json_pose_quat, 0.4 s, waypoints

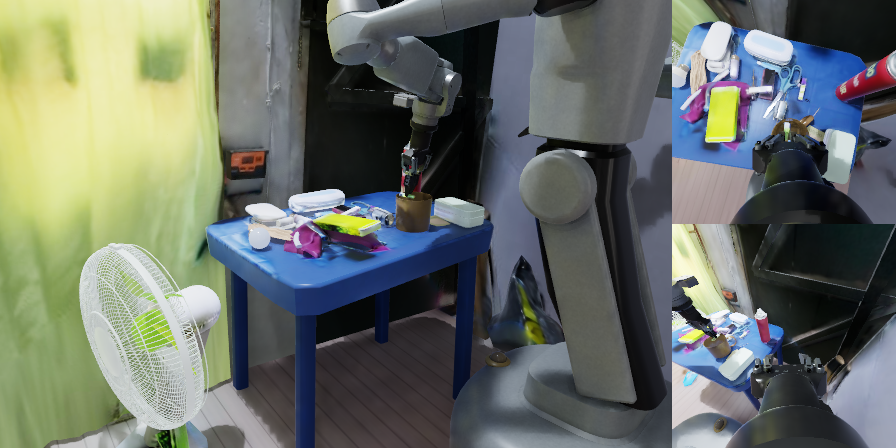R 305 -327 222, 78 22 -59, 29 -96 2, 61. L 404 58 95, 20 1 -98, 7 -100 0, 13. Camera -444 1125 448, 69 -66 -31, -69 -73 1
{"right": {"position": [0.305, -0.327, 0.222], "rotation": [0.059, -0.881, -0.133, -0.450], "gripper": 0.061}, "left": {"position": [0.404, 0.058, 0.095], "rotation": [0.002, -0.994, -0.037, -0.100], "gripper": 0.013}}

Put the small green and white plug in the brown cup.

{"right": {"position": [0.325, -0.288, 0.224], "rotation": [0.099, -0.884, -0.148, -0.432], "gripper": 0.048}, "left": {"position": [0.407, 0.057, 0.059], "rotation": [0.001, -0.994, -0.037, -0.103], "gripper": 0.000}}
